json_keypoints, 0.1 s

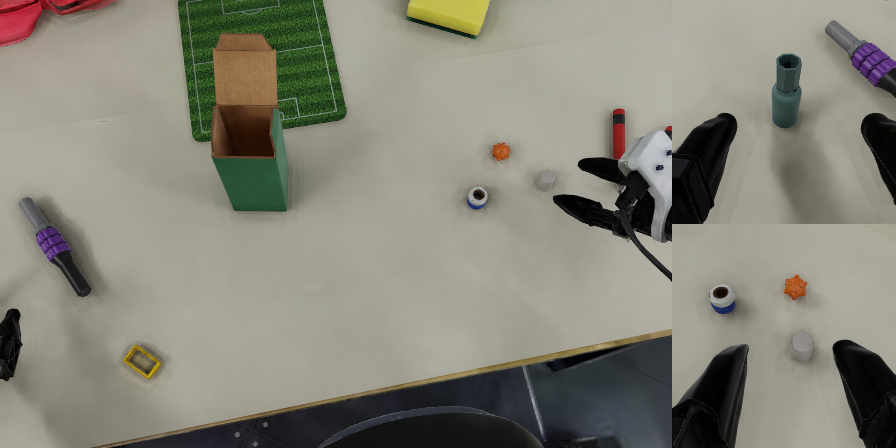R 322 -288 57, 65 55 -52, 64 -77 0, 50. L 296 380 43, 91 -2 -41, 0 -100 3, 70. Camera 103 28 672, 34 -7 -94, -20 -98 0
{"right": {"points": [243.2, -353.6, 119.4, 299.3, -261.3, 56.7, 343.8, -314.7, 56.4]}, "left": {"points": [185.9, 381.5, 91.5, 295.4, 334.4, 44.1, 295.6, 424.7, 41.1]}}

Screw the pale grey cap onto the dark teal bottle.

{"right": {"points": [257.8, -353.6, 100.7, 313.1, -261.6, 36.7, 358.0, -315.3, 36.6]}, "left": {"points": [204.3, 387.3, 87.0, 315.1, 350.3, 40.3, 314.6, 425.7, 40.1]}}
